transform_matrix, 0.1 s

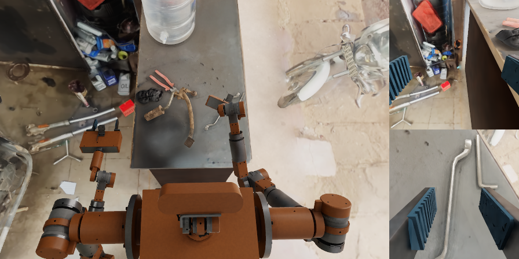R 534 -161 95, 48 -21 -85, -44 -90 -3, 41. L 460 401 79, 92 2 -39, 0 -100 -3, 88. Camera -9 14 1246, 34 -2 -94, -2 -100 1
right matrix: 0.757 -0.443 0.479 0.534 -0.393 -0.896 -0.207 -0.161 0.521 -0.032 -0.853 0.095; gripper: 0.041
left matrix: 0.386 0.004 0.923 0.460 -0.030 -0.999 0.017 0.401 0.922 -0.034 -0.385 0.079; gripper: 0.088

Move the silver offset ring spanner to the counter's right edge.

right matrix: 0.754 -0.490 0.437 0.540 -0.430 -0.872 -0.236 -0.149 0.497 -0.010 -0.868 0.062; gripper: 0.040
left matrix: 0.387 0.004 0.922 0.458 -0.030 -0.999 0.017 0.400 0.922 -0.034 -0.387 0.077
